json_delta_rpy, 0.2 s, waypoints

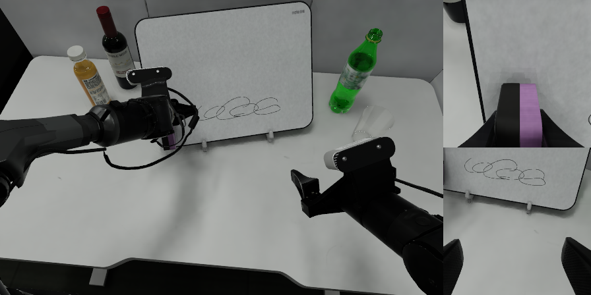R 252 -171 238, 72 40 -57, 49 -87 0, 79. L 420 137 122, 61 16 -77, 26 -96 1, 25. Camera 7 -38 685, 51 6 -86, 11 -99 0

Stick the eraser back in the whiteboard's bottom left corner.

{"right": {"position": {"x": -0.2, "y": 0.2, "z": 0.0}, "grip": 0.79}, "left": {"position": {"x": 0.5, "y": 1.9, "z": 1.2}, "rotation": {"roll": 0.6, "pitch": -0.2, "yaw": 0.6}, "grip": 0.00}}
